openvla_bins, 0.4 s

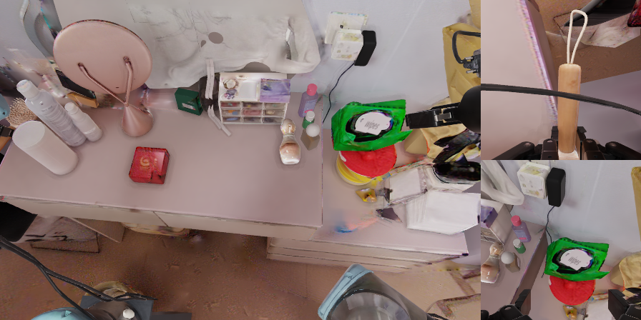R 364 -85 595, -7 -6 100, 98 -20 6, 87. L -674 -82 897, 14 16 98, -94 -30 18, 23. Camera 771, -3 -43 -90

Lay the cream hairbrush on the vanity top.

128 128 128 128 128 128 254 127 123 113 128 128 128 1
